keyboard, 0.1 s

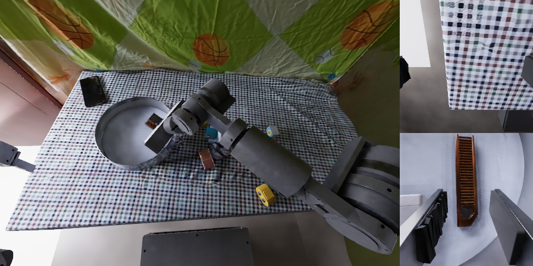R -105 527 291, -32 85 41, 57 -18 81, 34. L -492 476 119, -1 100 -2, 100 1 7, 96. Camera 580, 7 88 47, 100 -7 0

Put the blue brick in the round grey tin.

R> r5 x1
